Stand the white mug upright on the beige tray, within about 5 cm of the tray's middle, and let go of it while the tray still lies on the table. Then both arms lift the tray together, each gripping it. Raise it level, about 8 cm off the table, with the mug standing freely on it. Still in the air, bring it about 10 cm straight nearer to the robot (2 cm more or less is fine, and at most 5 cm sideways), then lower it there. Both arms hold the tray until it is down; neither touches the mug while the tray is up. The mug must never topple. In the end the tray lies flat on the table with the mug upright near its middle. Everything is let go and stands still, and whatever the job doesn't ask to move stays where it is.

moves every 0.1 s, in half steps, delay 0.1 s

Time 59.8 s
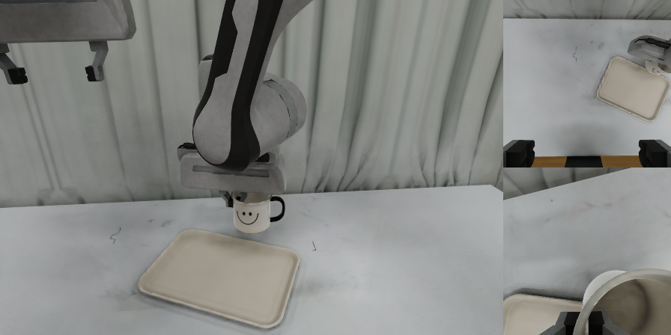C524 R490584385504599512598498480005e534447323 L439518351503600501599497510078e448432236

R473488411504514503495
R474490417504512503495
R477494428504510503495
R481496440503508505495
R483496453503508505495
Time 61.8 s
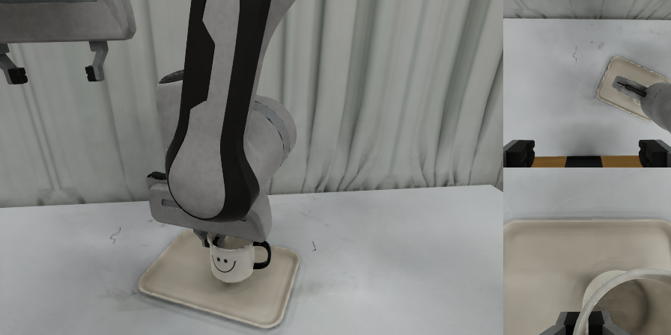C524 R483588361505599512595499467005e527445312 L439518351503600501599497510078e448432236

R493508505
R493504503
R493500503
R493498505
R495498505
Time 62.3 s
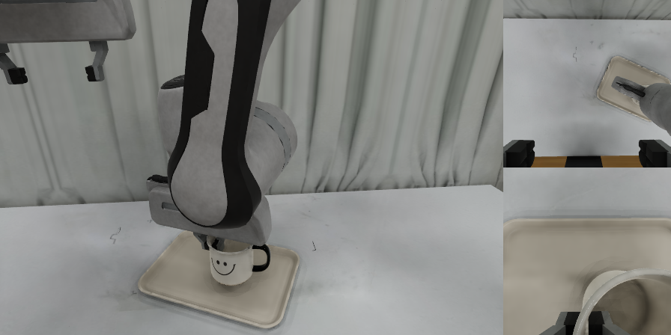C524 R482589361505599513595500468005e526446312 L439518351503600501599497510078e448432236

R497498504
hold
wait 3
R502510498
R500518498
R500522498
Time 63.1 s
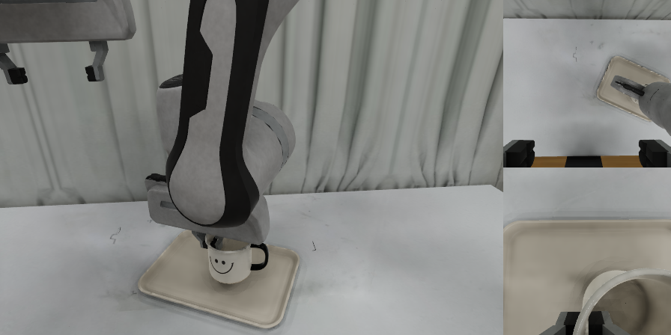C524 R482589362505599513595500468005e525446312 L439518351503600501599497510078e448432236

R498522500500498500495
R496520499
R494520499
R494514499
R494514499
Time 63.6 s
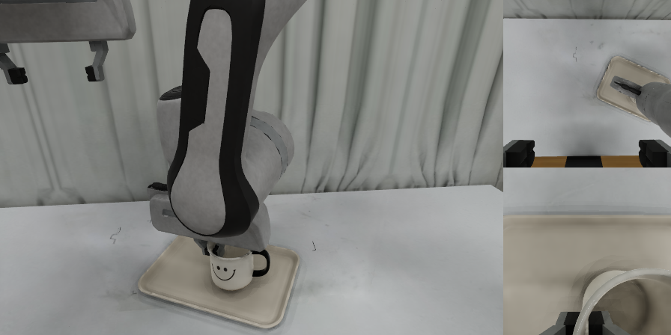C524 R483593362506599512595498468005e523449313 L439518351503600501599497510078e448432236

R494514501
R494510501
R494506499
R494504499
R496502499
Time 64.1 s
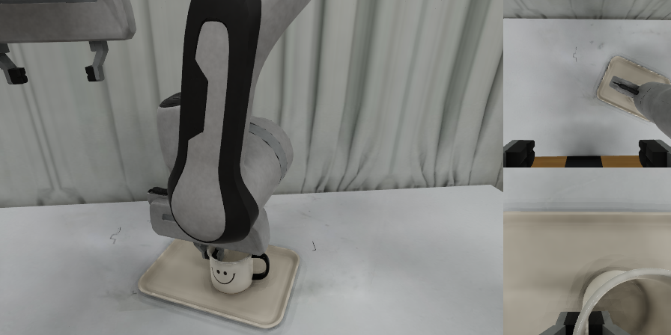C524 R482594362506599513595498468005e522450314 L439518351503600501599497510078e448432236

R496502499
R496502499
R496502497
hold
hold
hold
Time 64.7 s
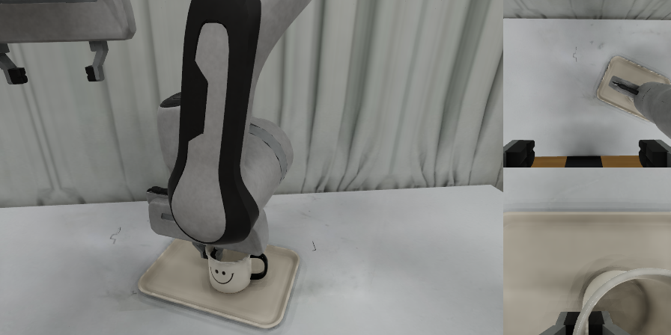C524 R482594362505599513595500469005e522450314 L439518351503600501599497510078e448431236

hold
R503502496
R503502496500500500527 L504526503500504500500
R503502496500500500527 L509552505498508498500
R503502496500500500524 L513580510498512498490
L516602513496516497490
L520614515495518495500
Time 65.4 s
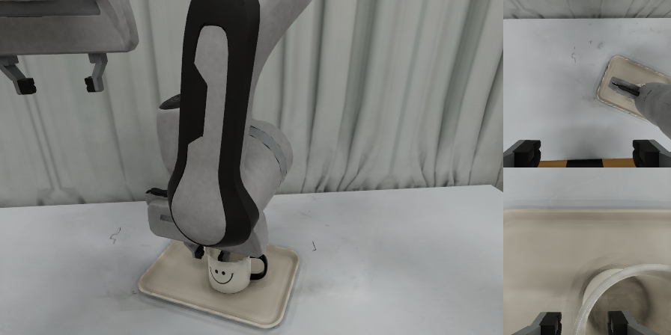C524 R481595361505599513595500469031e521450314 L440524352503600502600497506062e448430240

R504496503 L516590513495514495506
R504480503 L516588515495514495493
R502462502 L518588517495514493493
R502446500 L520598517497516493500
R502446498 L516580513495512493505
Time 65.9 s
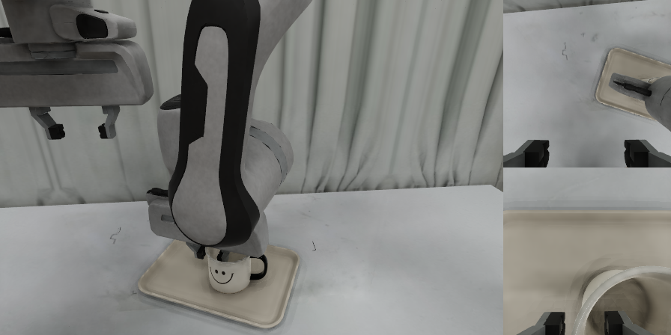C524 R481594362504599514595501469029e522449314 L443539354503600500600497497061e446426253

R519436497494500501500 L517588511495512493494
R537428497490500502500 L516592513495512493494
R547418499485498506500 L522602513495514493500
R543428498487496506500 L519584511495510493500
R561446501482496509500 L519590511495512493494
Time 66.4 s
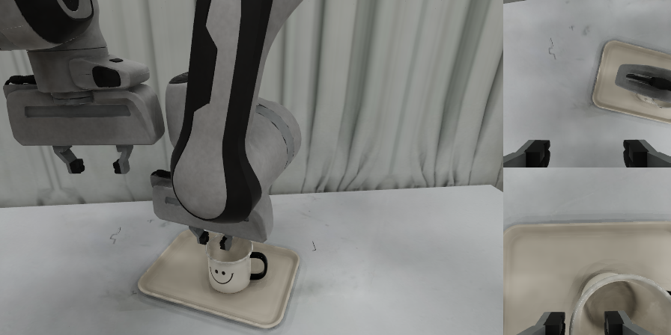C524 R485586364501599511594503467029e530445315 L445554355505600498599495490055e445424269

R579468500478496513500 L516592515497512493494
R593484500471494516500 L515600519497514495500
R577488501478494513500 L511582518496510497505
R578488506480494515500 L511588520494512497494
R576490503480494515500 L513592524494512497494
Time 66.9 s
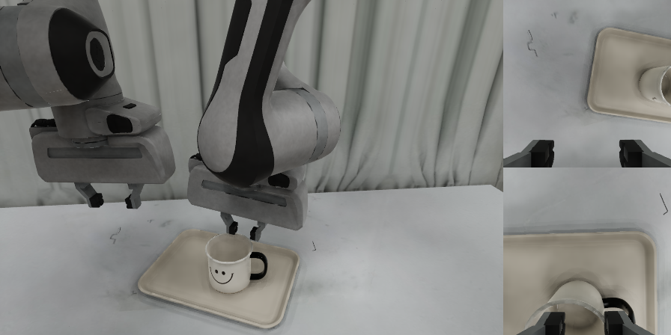C524 R498585365493600498594506466029e544441321 L447567355507600496598492483043e446426287

R581492500475494518500 L514602526497514495500
R565490500480494513500 L515586522496512497500
R558508503484494510500 L517592521496512497493
R546524501489494508500 L517590521496512497493
R535536495491494507500 L513586520498512498500
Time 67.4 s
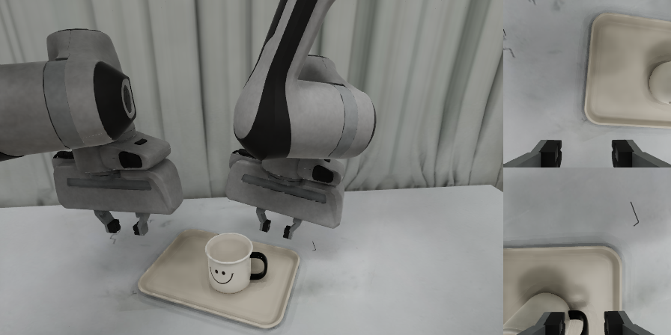C524 R512586367486598488593509465029e556441327 L450581358508599494596490475030e448432305

R529542494491494507500 L509582520498510498506
R520538499493494507500 L506568517498506498500
R514534502495494507500 L504558515499504496500
R509528505497494506500 L504548515499504496500
R505524509499496506500 L504542513
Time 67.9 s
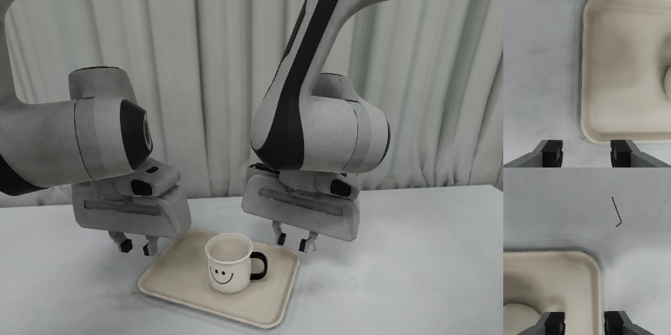C524 R517593366485598484594509466029e558444332 L451591359508599492595490470035e449439317

R502522512499496506500 L502538512501504496500
R504520515499496506500 L502536512
R506522515499494504500 L502536510
R506522515499494504500 L502536510500502498500
R504520515501494504500 L503532509
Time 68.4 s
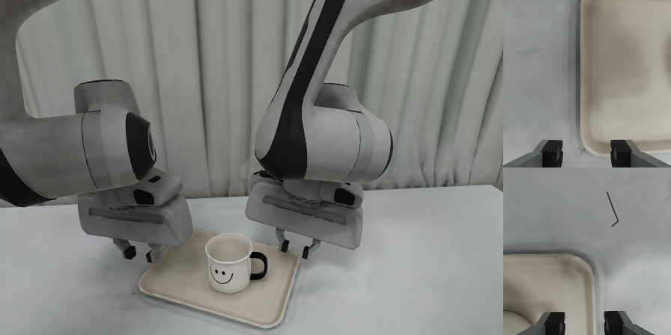C524 R519596365484597484593509465029e559447335 L452595360509599491594489468035e448442321

R500514514501494504500 L503526509
R498510514501494504500 L503520509
R496506514499494504500 L503516509
R496504514499494504500 L503514509
R498502514499494504500 L501514506
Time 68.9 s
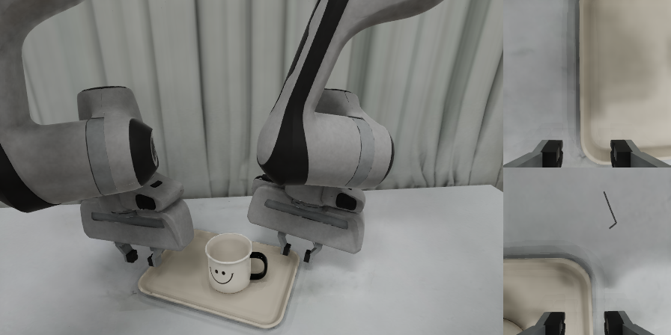C524 R519597366484597484593510466029e559448337 L452597360509599491594489468035e448444324

R498504512499494504500 L499512504
R499504510 L498508502
R499504506
hold
R496500499 L502496500
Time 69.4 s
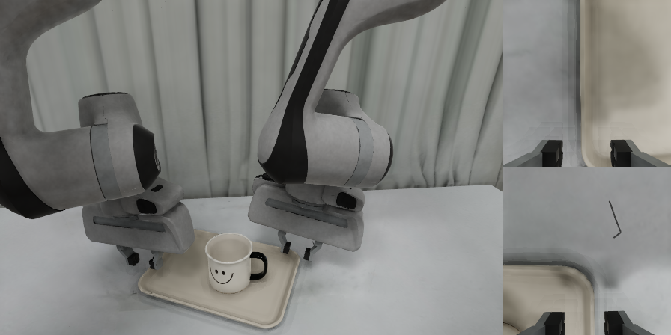C524 R520598368483597484594511468029e560449338 L452599361510599491594488468035e447445325

R494496497 L502494498
R494494497 L502496498
R496494497 L500496498
R500496498 L500496498
R502496498 L500496498
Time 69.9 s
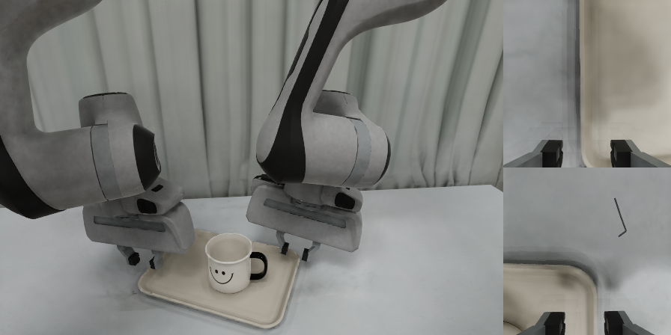C524 R518598367483597483594511468029e560449338 L452599361510599491594488468035e447446325

R502496498 L500496498
R502496498 L500496498
R502496498 L500496498
R502496498 L500496498
R502496498 L500496498
R502496498 L500496498
R502496498 L500496498
R502496498 L500496498
R502496498 L500496498
R502496498 L500496498
R503506496 L499504494
R503514492500496500500 L500512488
R503516492 L500514488
R503522490 L500520486
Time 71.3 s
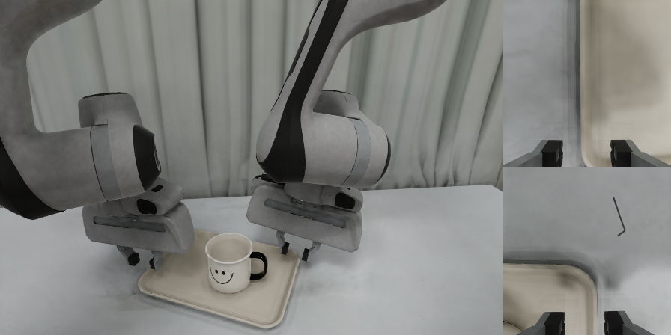C524 R519598367483597483594511468029e560449338 L452599360509599492594489468035e447446325

R501526492 L498526488
R501526494502496500500 L498526490
R501530496 L497530491
R500534498 L497532495
R500534500 L496534497
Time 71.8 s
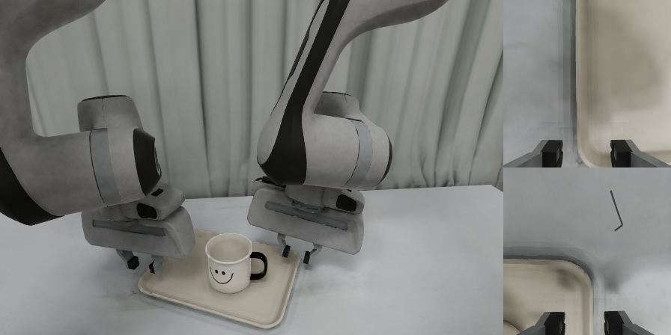C524 R519599366483597482594511468029e560449339 L452599359509599492594489468035e447446326

R500536502 L496534497
R499536504 L498534500
R499534504 L498532502
R497534506 L497532504
R497532508 L499532504
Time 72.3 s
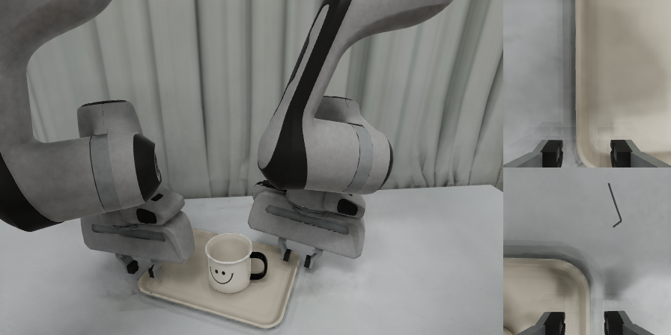C524 R519600365483597482594511468029e560450339 L452601358509599492594489468035e447447327

R497530508 L499530506
R497530508 L499528506
R495528509 L499526508
R495528509 L499526508
R495526507 L499526508
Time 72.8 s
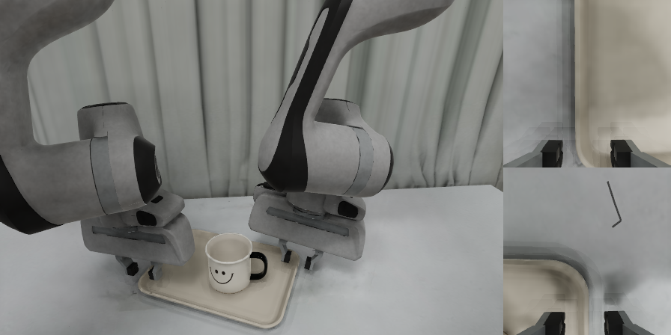C524 R520602365483597483594511469029e559451340 L452601358509599492594489468035e446448328

R495520505 L499524508
R497512506 L499520506
R497504504 L499512504
R500500500 L500500500
L500500500
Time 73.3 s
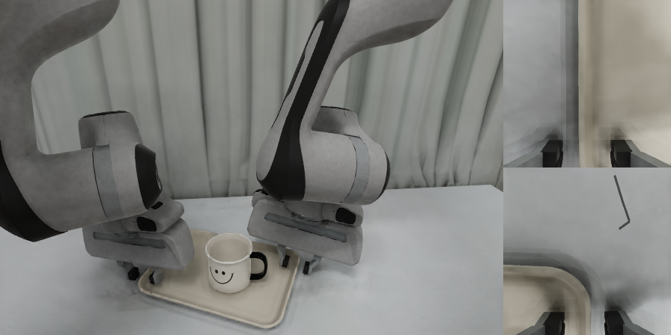C524 R519604365483597483594511469029e558454342 L452605358510599491594488468035e445450330

R500498500 L500498500
R500496500 L500496498
R500494498 L500494498
R502492498 L501492496
R502490498 L501490496
R503488496 L501490496
R503486496 L499488494
R503484496 L499486494
R503482494 L499486494
R503482494 L499486494
R505480495 L501486494
R505478493 L501486494
R505482493 L501486494
R505488493 L499488494
R505492493 L499490494
R505494493 L499490494
R505498493 L499492494
R505500493 L499492496
R505500493 L499492496
R505500493 L499492496
R505500493 L499492496
R505500493 L501492496
R505500493 L500494498
R505500493 L500496500
R505500493
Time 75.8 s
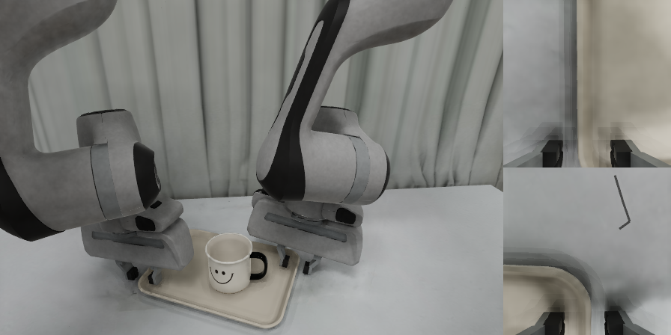C524 R519604365483597483594511469030e558454342 L452604357509599492594488468035e445450329

R505500493
R505500493
R505500493
R505500493500500500495 L500502500500500500495
R505498493500500500495 L502506500500500500495
R505498495500500500495 L502506500500500500495
R497498495500500502495 L500506500500500500495
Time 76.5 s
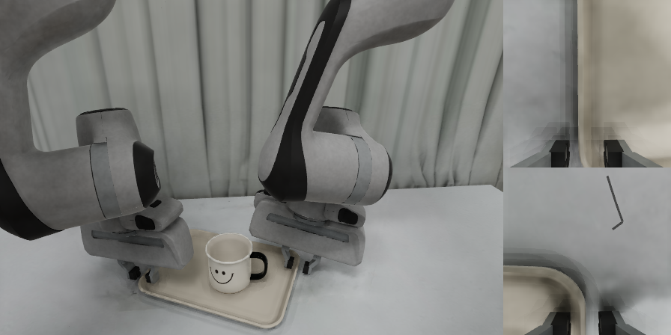C524 R520604365483597483595511469022e559454342 L452603358509599492594488468029e445449329

R497498495500500500495 L500506500500500500495
R497498495500500500495 L500506500500500500495
R501500492498500500495 L500506500500500500495
R503498496498502500495 L500506500500500500495
R500496498500502500495 L500506500500500500495
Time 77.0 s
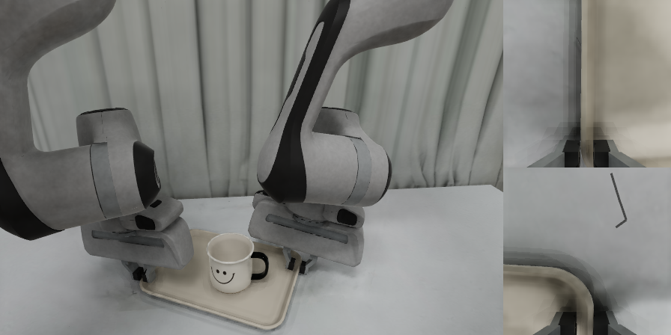C524 R520604365483597484595511470012e558454342 L452603358509599492594488468013e445449329

R500496498500502500495 L500506500500500500495
R500496498500502500495 L500506500500500500495
R500496498500502500508 L500506500500500500495
R500496498 L500506500500500500495
R500496498 L500506500500500500508
